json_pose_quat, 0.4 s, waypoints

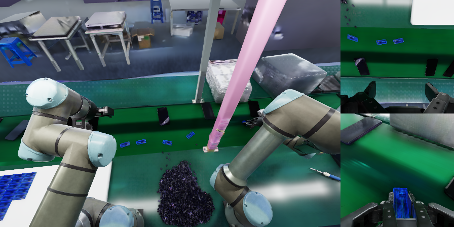R 551 -543 16, 56 32 -76, 51 -86 0, 28. L 370 343 427, 49 1 -87, -1 100 0, 87. Camera -71 65 939, 64 -4 -77, -8 -100 -2
{"right": {"position": [0.551, -0.543, 0.016], "rotation": [0.089, -0.906, -0.247, -0.332], "gripper": 0.028}, "left": {"position": [0.370, 0.343, 0.427], "rotation": [0.251, -0.005, 0.968, 0.002], "gripper": 0.087}}

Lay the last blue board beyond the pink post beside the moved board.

{"right": {"position": [0.551, -0.543, 0.026], "rotation": [0.088, -0.907, -0.247, -0.330], "gripper": 0.000}}
